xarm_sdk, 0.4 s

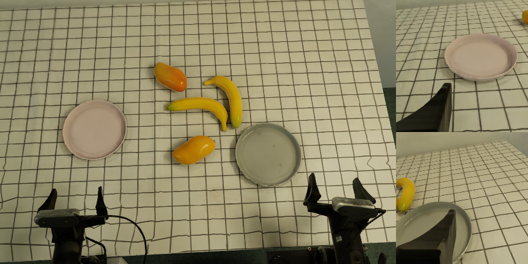R 179 -307 151, 95 -7 -30, -11 -99 -12, 100. L 175 307 127, 93 5 -36, 2 -100 -9, 100. Camera 23 19 972, 33 -1 -94, -3 -100 0
right.set_servo_cartesian([178.6, -307.0, 151.0, -159.2, -71.0, -26.4])
right.set_gripper_position(850)
left.set_servo_cartesian([175.5, 307.1, 127.2, -166.3, -68.2, -11.5])
left.set_gripper_position(850)

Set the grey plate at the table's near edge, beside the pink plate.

left.set_servo_cartesian([184.7, 261.9, 116.0, -192.4, -46.5, 7.1])
left.set_gripper_position(721)
